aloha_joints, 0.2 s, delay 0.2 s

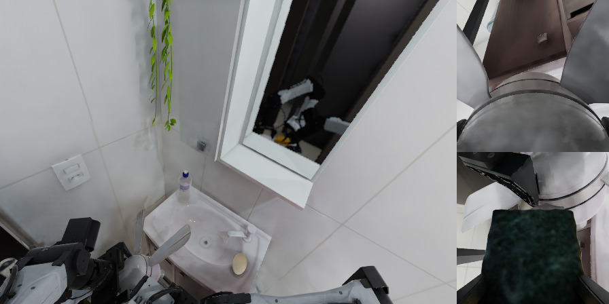R joints 71 72 55 -43 19 23, 150 42 209, 46 34 -82, 66 -75 6, 58. L joints -10 88 58 -53 30 -107, 262 100 150, 2 -52 -86, 100 8 -3, 93. Camera 48 23 763, 67 -42 -61, -39 -90 19
[-0.170, 1.543, 1.010, -0.920, 0.530, -1.860, 0.95, 1.243, 1.261, 0.956, -0.747, 0.332, 0.410, 0.59]

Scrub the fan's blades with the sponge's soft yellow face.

[-0.169, 1.543, 1.014, -0.916, 0.528, -1.865, 0.76, 1.466, 1.152, 0.957, -0.979, 0.452, 0.662, 0.43]
